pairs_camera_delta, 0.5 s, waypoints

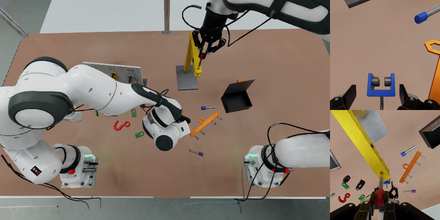R 160 -234 642, -11 57 82, 89 42 -17, 18. L 75 87 925, 23 -12 97, 90 41 -16, 75. Camera 935, -1 -36 -93

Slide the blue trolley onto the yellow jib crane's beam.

R: position x=+0 y=+0 z=+0 rotation rx=-0.1 ry=+0.0 rz=+0.0 grip=-18 | L: position x=+8 y=+1 z=+6 rotation rx=+0.2 ry=+0.2 rz=-0.2 grip=+1
